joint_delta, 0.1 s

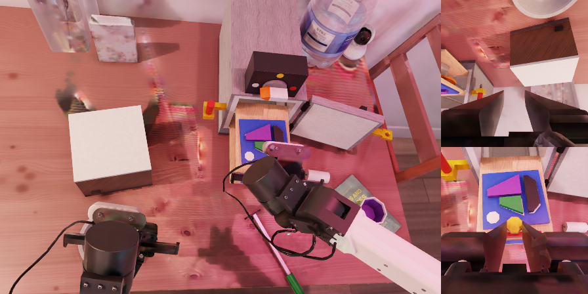R joints 48 112 101 -50 36 47, 386 -15 186, 68 -10 -72, -13 -99 1, 19. L joints -11 54 54 -43 -2 -1, 282 253 220, 70 -10 -71, 15 99 1, 26. Camera 147 201 847, 38 -16 -91, -6 -99 15

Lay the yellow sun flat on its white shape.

R495522520533481464488 L500496499501510504499
